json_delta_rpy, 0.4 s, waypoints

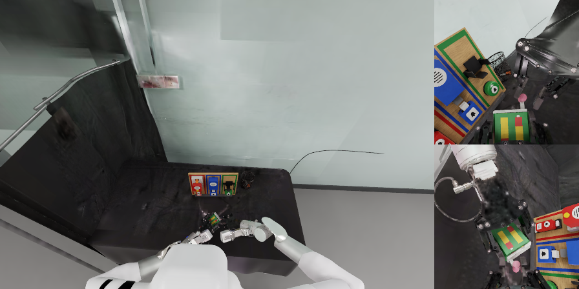R 376 -73 140, 36 73 -58, 72 18 67, 22. L 390 -28 117, 78 -61 -16, -61 -66 -44, 52. Camera -41 -64 1186, 67 5 -74, 8 -100 1

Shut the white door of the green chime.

{"right": {"position": {"x": -3.2, "y": -10.3, "z": 8.0}, "rotation": {"roll": 0.3, "pitch": -0.1, "yaw": 0.0}, "grip": 0.29}, "left": {"position": {"x": 0.9, "y": 0.2, "z": -0.5}, "rotation": {"roll": 0.6, "pitch": 0.3, "yaw": 0.1}, "grip": 0.51}}
